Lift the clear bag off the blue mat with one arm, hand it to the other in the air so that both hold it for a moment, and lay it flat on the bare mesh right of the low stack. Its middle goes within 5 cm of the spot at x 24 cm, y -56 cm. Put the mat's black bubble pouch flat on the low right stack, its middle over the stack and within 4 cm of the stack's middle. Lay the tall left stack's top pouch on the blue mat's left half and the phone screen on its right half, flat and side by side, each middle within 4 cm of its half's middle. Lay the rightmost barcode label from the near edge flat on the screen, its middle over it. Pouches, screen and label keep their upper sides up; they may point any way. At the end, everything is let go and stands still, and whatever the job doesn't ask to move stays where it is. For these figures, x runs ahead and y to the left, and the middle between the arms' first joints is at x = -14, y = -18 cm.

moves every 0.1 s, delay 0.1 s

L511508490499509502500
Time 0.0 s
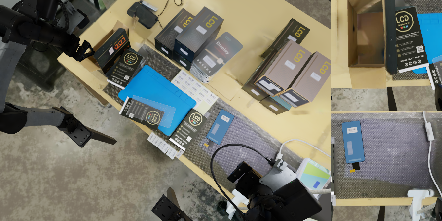C576 R565656237529588539579501438098 L427658347528590533578499438098

L523516479499518505500
L538528465498530508500
L544533457498537510500
L544538456499540511500
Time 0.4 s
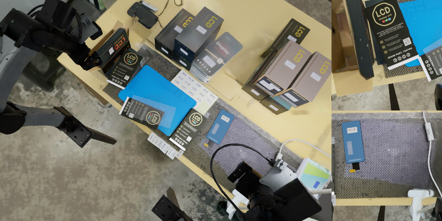C576 R565656237529588539579501438098 L438667337530593521559500419098

L542542459500541511500
L539552464500538511500
L538560468500536510500
L535566472500533509500
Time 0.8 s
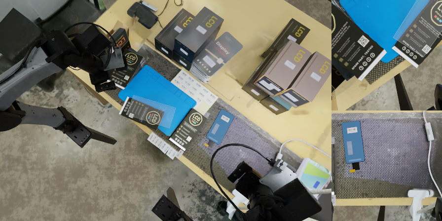C576 R565656237529588539579501438098 L451682322524597506519501402098

L534567476500532507500
L532566479501530505500
L532565480501529504500
L527553484501524503500
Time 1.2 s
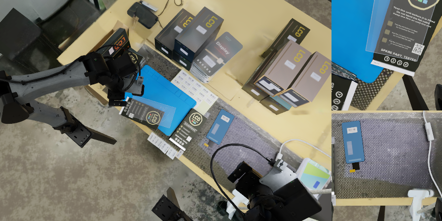C576 R565656237529588539579501438098 L460705314515599497486499401098

L523541488500520502500
L514523494500512500500
L506511497500507499500
L500504497500503500500
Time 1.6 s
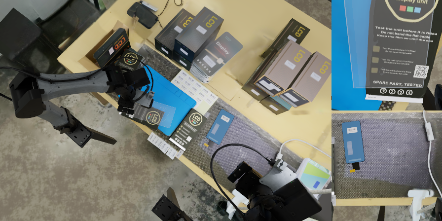C576 R565656237529588539579501438098 L467715311514599496472500404098

L497503497
L495503496
L494503496499501502500
L495502496499501502500
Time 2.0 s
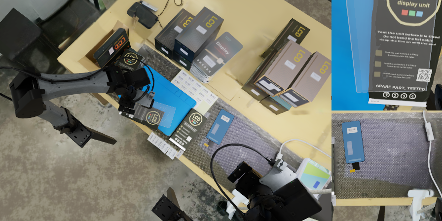C576 R565656237529588539579501438098 L467715311514599496471501404098

L496501497
L497500498
L498499499
hold
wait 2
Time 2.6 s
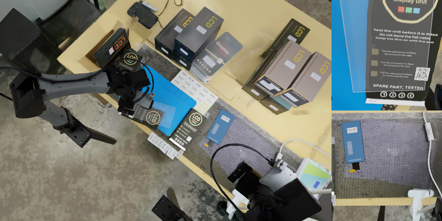C576 R565656237529588539579501438098 L466716311513599496470500405098

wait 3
L503506497500500498500
L505514494501501496500
L505521495501500496500
L507522498501500496500
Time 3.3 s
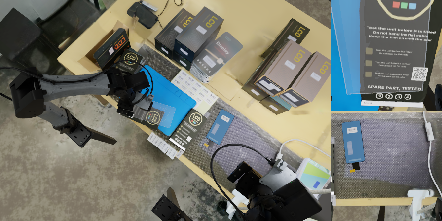C576 R565656237529588539579501438098 L464720308512599495468499405098

L510516503501499495500
L510513503501498496500
L508511502500498497500
L506509502
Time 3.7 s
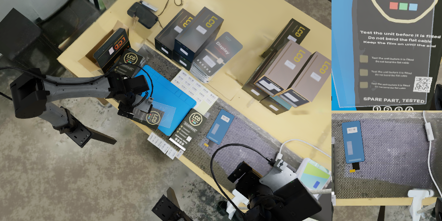C576 R565656237529588539579501438098 L466723309516599496468502405098

L504507501
L503506501
L502506501
L502507500
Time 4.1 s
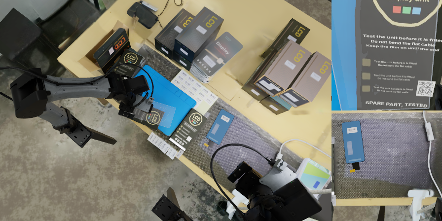C576 R565656237529588539579501438098 L467723309517599497468502405098

L501506500
L501504500
hold
hold
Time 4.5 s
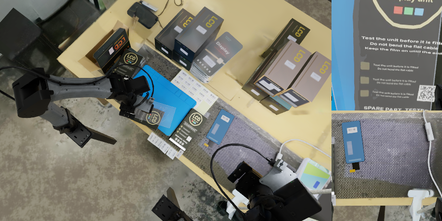C576 R565656237529588539579501438098 L467725309516599496469501405098

hold
hold
L500499501
L500499502
L501499502
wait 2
L501498501
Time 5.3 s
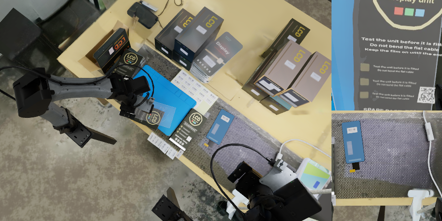C576 R565656237529588539579501438098 L467725309516599496470501405098

L501498501
L501498501
L501498501
L501498501
L501498501
L501498501
L501498501
L501498501
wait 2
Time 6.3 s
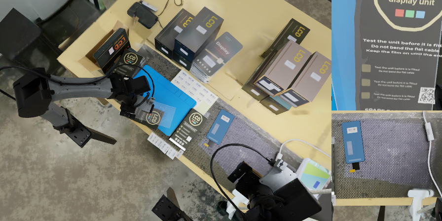C576 R565656237529588539579501438098 L467725309517599496469501405098

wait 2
L499502500500500501500
L499504500
L498507499499500503500
L497509499499500504500
L496510499499500504500
L496508499499500503500
L497505499
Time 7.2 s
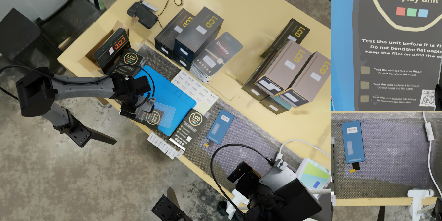C576 R565656237529588539579501438098 L467726309514599495469500405098

L498505499
L498505499
L498505499
L498503499
L499502500
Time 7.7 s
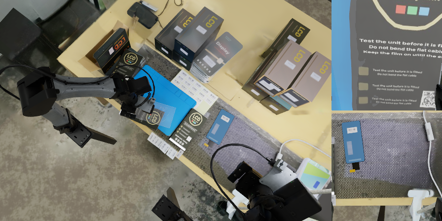C576 R565656237529588539579501438098 L467727309513599495469499405098

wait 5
L499501500500500501493
L499501500500500501493
L499501500500500500486
L500500500500500500490
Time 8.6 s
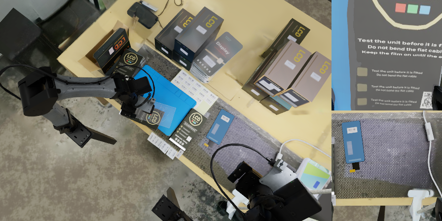C576 R565656237529588539579501438098 L467728309513599495469499405092

L500500500500500500491
L499500500500500500493
hold
R494511512498507504500 L500484500
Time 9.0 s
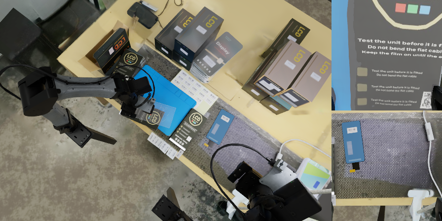C576 R565656237529588539579501438098 L467728309513599495469499405091

R488522524496513507500 L500468500
R480538540494523512500 L514455489501495500490
R479548548492532515500 L528446479501490498490
R479551552491539516500 L543457464501484498490
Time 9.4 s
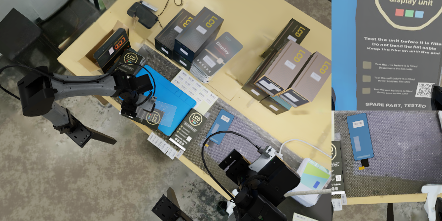C576 R556666248522593529572505431098 L471719308513599495472499404091

R480551552491544516500 L548474454501479500490
R480549551492546515500 L546495454500476504490
R479544553493546513500 L544508458500474505490
R476542552493545514500 L534514471501478504490
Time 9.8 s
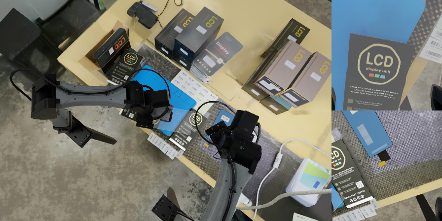C576 R548685267511599509541504409098 L488713291514599495486497401090

R473544551491545515500 L526515481502483501490
R469548543493535512500 L514509492503489500490
R465550536495524509500 L508503499503493499490
R467541523497514505500 L508497502503495497490
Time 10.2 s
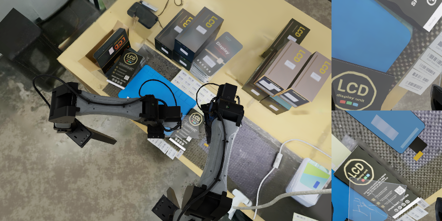C576 R539701284502600500509500400098 L492719286510599496497496400090

R473534519499509502500 L508495502503497497490
R485522510499506501500 L508495501503498497490
R494514504499505501500 L507495501503498497490
R498508499498503501500 L506496502503498498490
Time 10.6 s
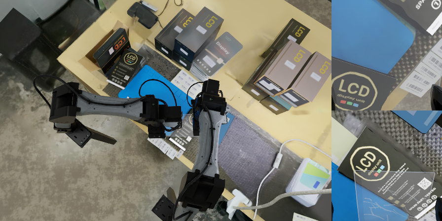C576 R533708289500600501503501400098 L493718286512599497500497400090

R499506496497502501500 L503498500
R499505495496502501500 L502499499
R499505494496501500500
R499505494496501500500
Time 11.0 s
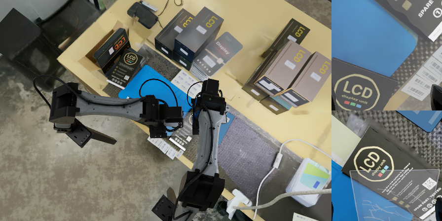C576 R533709290500600502501502400098 L494717286513599500501499400090

R499504495497500500500
R500502495
R500502496
R500501497
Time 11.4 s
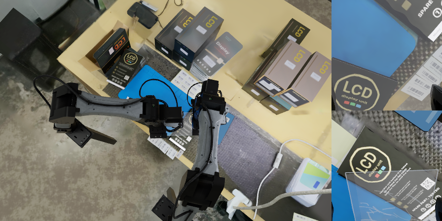C576 R533710289499600500501500400098 L494717286513599500501500400090

hold
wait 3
L500497501
L500495504
L499490503
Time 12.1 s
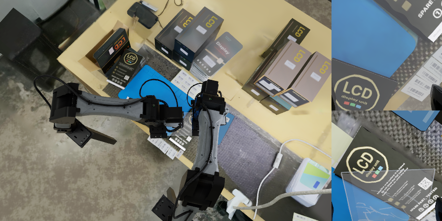C576 R533710288500600499501499400098 L495717286513599500501500400090

L497487503
L496484502
L496481502
L495481502
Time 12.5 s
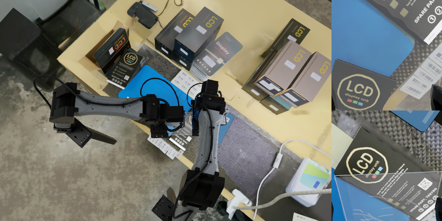C576 R533710288500600499501499400098 L496713286514599500501500400090

L494481501
L493486501
L494488502
L496490502
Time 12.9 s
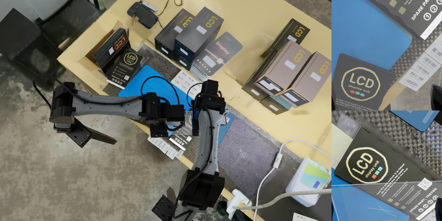C576 R533710288500600499501499400098 L495710287512599500501500400090

L498491502
L499492501
L499492501
L500492501
